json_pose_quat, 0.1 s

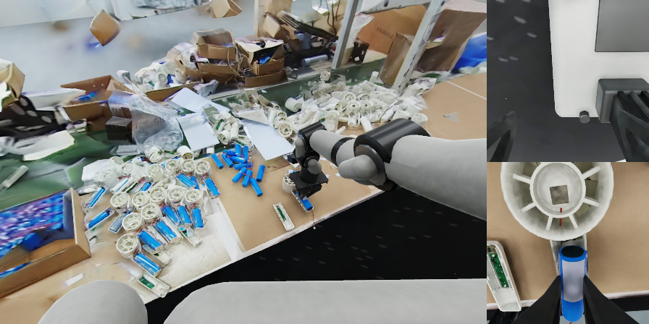R 535 -144 51, -3 0 -100, 30 -95 -1, 18. L 77 186 -209, 0 0 -100, 0 -100 0, 89. Base. Camera 64 62 694, 70 -1 -72, -1 -100 0
{"right": {"position": [0.535, -0.144, 0.051], "rotation": [0.003, -0.988, -0.154, 0.017], "gripper": 0.018}, "left": {"position": [0.077, 0.186, -0.209], "rotation": [0.001, -1.000, 0.002, -0.002], "gripper": 0.089}, "base": [0.000, 0.000, 0.000]}

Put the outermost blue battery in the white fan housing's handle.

{"right": {"position": [0.540, -0.138, 0.053], "rotation": [0.006, -0.988, -0.156, 0.011], "gripper": 0.000}}
